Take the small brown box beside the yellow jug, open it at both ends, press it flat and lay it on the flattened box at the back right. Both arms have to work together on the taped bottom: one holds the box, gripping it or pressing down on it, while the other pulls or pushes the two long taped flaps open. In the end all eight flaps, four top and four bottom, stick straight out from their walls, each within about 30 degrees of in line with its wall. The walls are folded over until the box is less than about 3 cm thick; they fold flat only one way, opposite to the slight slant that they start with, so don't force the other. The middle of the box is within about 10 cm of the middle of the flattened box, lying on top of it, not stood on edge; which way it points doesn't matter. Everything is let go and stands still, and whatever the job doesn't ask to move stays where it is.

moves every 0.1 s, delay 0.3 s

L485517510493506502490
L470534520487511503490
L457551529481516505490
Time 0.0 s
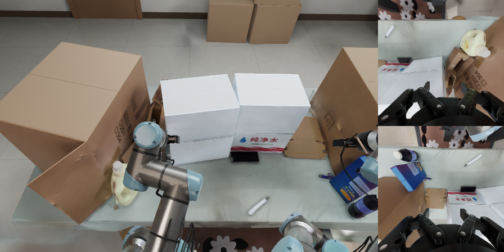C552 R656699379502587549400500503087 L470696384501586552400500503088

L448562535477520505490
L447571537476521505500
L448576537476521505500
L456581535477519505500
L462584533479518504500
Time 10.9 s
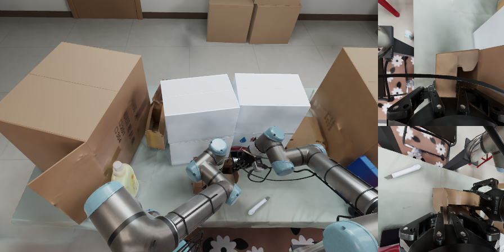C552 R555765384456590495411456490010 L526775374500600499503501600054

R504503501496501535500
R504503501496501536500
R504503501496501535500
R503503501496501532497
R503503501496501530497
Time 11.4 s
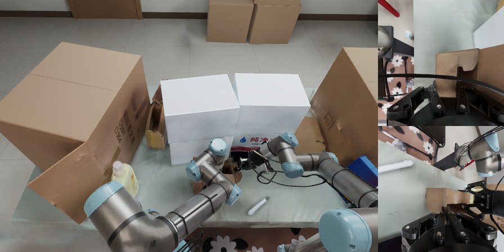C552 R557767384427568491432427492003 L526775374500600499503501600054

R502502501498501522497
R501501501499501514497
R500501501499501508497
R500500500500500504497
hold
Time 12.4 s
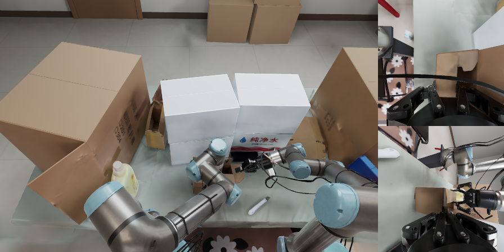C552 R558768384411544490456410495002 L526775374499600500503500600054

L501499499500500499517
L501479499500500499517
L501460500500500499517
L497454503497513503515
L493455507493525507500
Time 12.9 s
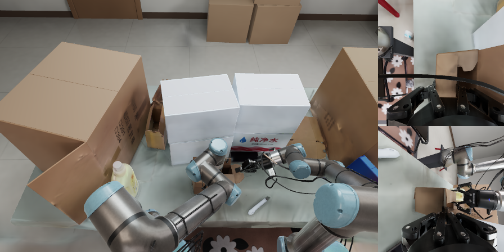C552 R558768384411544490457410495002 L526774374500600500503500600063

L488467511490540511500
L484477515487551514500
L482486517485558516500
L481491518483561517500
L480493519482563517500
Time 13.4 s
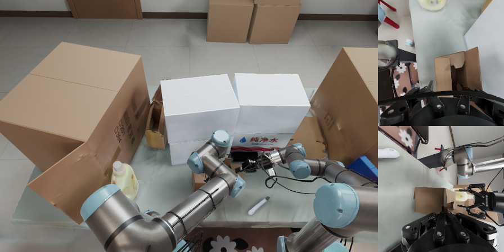C552 R558768384411544490457410495002 L524763376493600495526506596070

L480494520482564518500
L481494520482564518500
L481494521482565518500
L481499520483562517500
L482503519484559516500
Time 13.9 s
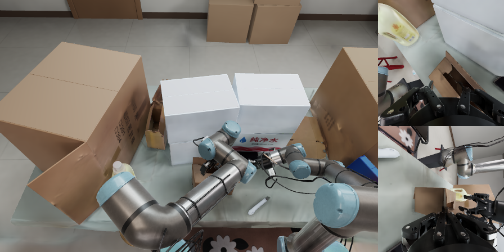C552 R558768384411544490457410495002 L518760382470595491575530559070

L485516515488543512500
L487527510492529508500
L490537506495516505500
L491543504497508503500
L488534502499504502500
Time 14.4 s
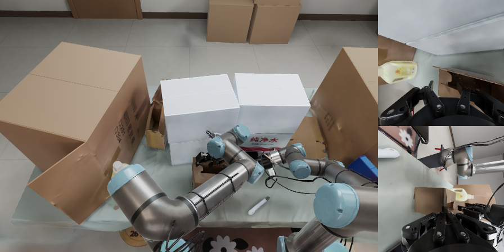C552 R558768384411544490457410495002 L513763388452587501587548502070

L484524501
L480513500
L478506499
L479498499500500499500
L480491499500500497500
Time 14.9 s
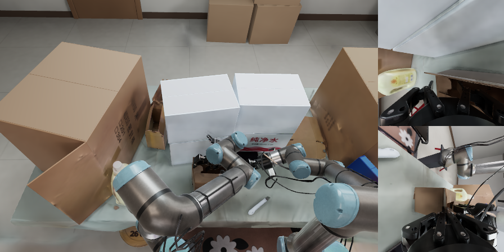C552 R558768384411544490457410495002 L509771389450586502586550497070

L482484500503500493500
L484479500507500489500
L485483500514500485485
L487487500519499481485
L493494501524498477466
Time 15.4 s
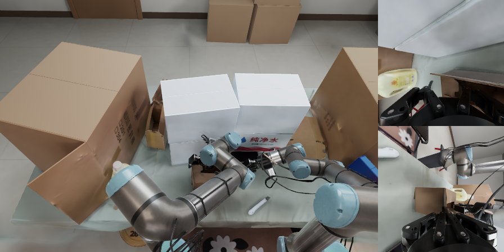C552 R557767384410543490457410495002 L504769389454588503588547498071

L496500501527497475466
L499506500528498474478
L502511499529498474481
L504513499526500477478
L505515498523500480484
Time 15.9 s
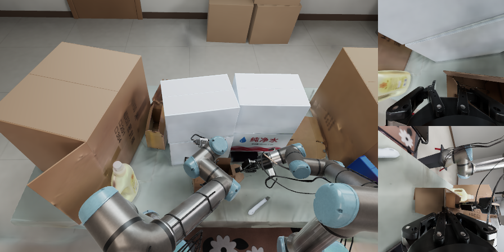C552 R558768384411544490457410495002 L501767389474594523596525507043

L504512498516501486464
L502508498510501491464
L501505499505500496476
L501502499502500498480
L500501500501500499493
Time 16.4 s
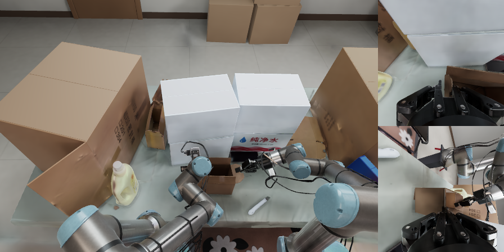C552 R558768384411544490457410495002 L502771389494589545599501511014

hold
hold
hold
hold
hold
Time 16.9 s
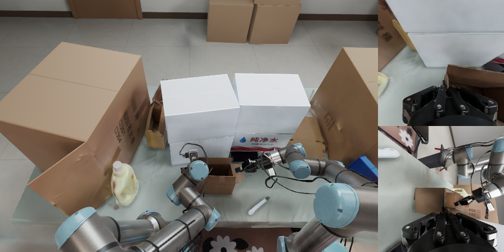C552 R558768384411544490457410495002 L502771389495588547599500511003

R496497499501501488517
R493494497503501476517
R490491494504501465527
R488489493505501458527
R488489492506501454523
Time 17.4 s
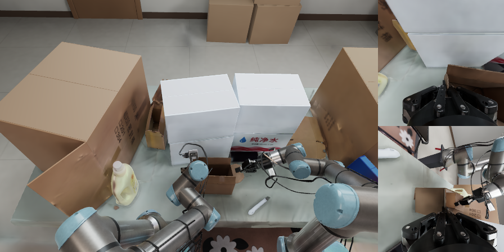C552 R558768384413548490452412495002 L502771389495588547599500511003

R489490491507501452510
R490492487508501452506
R491493484508501452500
R492495478508501453500
R493496474508501454500
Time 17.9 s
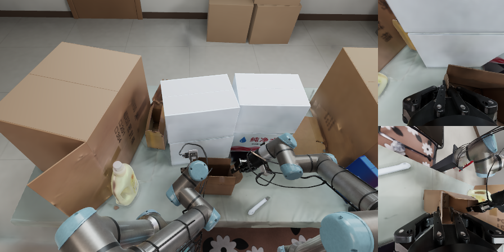C552 R554766380444582492418443492029 L502771389495588547599500511003

R495497474507500461500
R497498476505500468500
R498485483504500479500
R499471490502500488500
R500459496501500494500
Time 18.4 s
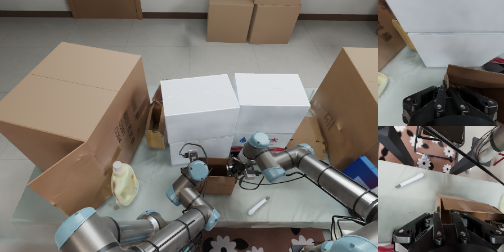C552 R552765373487599498401487490029 L502771389495588547599500511003

R501450499
R501447498502500500470
R501447495504500501470
R501453490507501502470
R501459485510501502490
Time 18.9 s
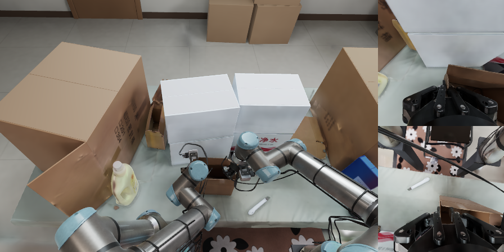C552 R552755371497600499401497490029 L502771389495588547599500511003

R500464481513501502478 L499484495496497499498
R500468478514501501493 L497467491493493497498
R500470476515501501500 L491464480485484493498
R500471476516502501500 L486466470478477490498
R500472475516502501500 L481472461472470487498
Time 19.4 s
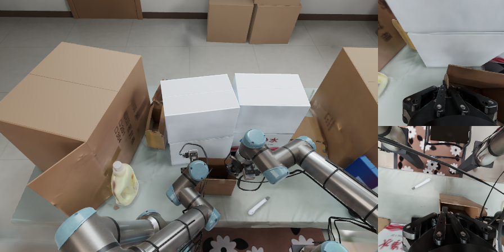C552 R552742367496600509401497491000 L502770388495589545599500512003

R500472475516502502500 L479477455468467486498
R499472475516502502500 L478480452466464485498
R498472475516502502500 L478482450465463484498
R494473475516502501500 L479482450464463484498
R491474476516502501500 L479482451464463483498
